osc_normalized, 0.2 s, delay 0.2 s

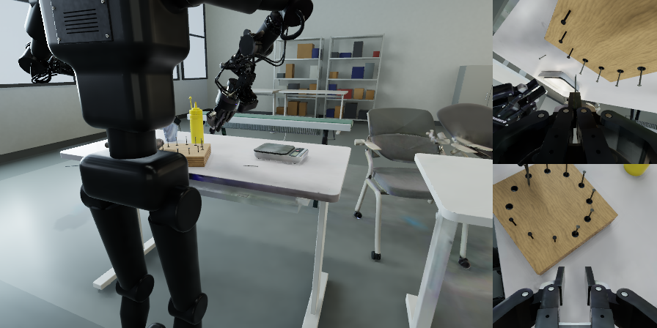R 321 -66 137, 22 52 -83, 96 -24 10, 25. L 294 86 159, 44 -65 -61, 58 73 -36, 2. Camera -575 -596 339, 87 39 -31, 41 -91 0

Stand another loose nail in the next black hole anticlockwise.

[0.024, -0.240, -0.199, -0.331, 0.084, 0.260, 0.41, -0.077, 0.082, -0.157, 0.162, -0.115, -0.158, 1.00]
